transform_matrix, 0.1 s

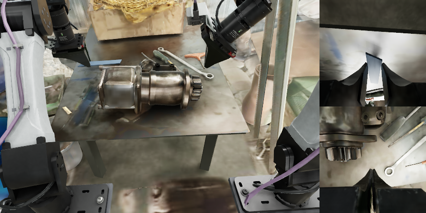R 333 -125 103, 17 63 -76, 99 -8 15, 0. L 490 266 30, 6 -2 -100, 99 14 6, 24. Camera -181 24 428, 73 -2 -69, -5 -100 -2
right matrix: -0.037 0.986 0.165 0.333 0.770 -0.077 0.633 -0.125 0.637 0.151 -0.756 0.103; gripper: 0.000
left matrix: -0.139 0.988 0.064 0.490 0.990 0.141 -0.023 0.266 -0.032 0.061 -0.998 0.030; gripper: 0.024

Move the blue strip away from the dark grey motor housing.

right matrix: -0.037 0.986 0.165 0.333 0.770 -0.077 0.633 -0.125 0.637 0.150 -0.756 0.103
left matrix: -0.324 0.939 0.117 0.508 0.942 0.331 -0.050 0.263 -0.086 0.094 -0.992 0.042; gripper: 0.000
